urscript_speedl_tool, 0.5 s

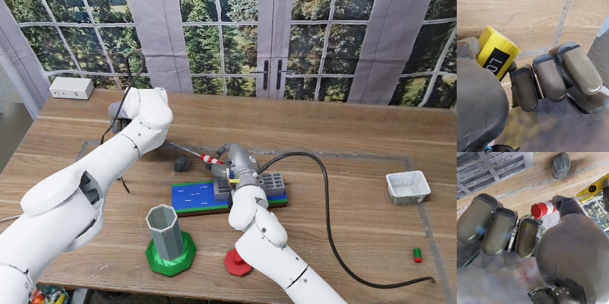R -45 755 605, -64 67 37, -61 -15 -78, 13, tips -52 -152 228, -53 -176 230, -27 -144 133, -6 -146 124, 10 -148 125. L -263 779 699, -11 96 -25, -77 8 63, 40, tips -65 140 224, -67 194 225, -29 150 123, -9 152 120, 9 156 115. Camera 878, 0 76 65, 100 0 0

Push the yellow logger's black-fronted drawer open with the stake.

speedl(in_tool([0.000, 0.000, 0.000, 0.00, 0.00, 0.00]), a=5) # right
rq_move(255) # right
set_thumb([0.000, 0.000, 0.000]) # right
set_index([0.000, 0.000, 0.000]) # right
set_middle([0.000, 0.000, 0.000]) # right
set_ring([0.000, 0.000, 0.000]) # right
set_little([0.000, 0.000, 0.000]) # right
speedl(in_tool([0.019, 0.031, 0.114, -0.04, -0.02, 0.11]), a=5) # left
rq_move(255) # left
set_thumb([0.000, 0.000, 0.000]) # left
set_index([0.000, 0.000, 0.000]) # left
set_middle([0.000, 0.000, 0.000]) # left
set_ring([0.000, 0.000, 0.000]) # left
set_little([0.000, 0.000, 0.000]) # left
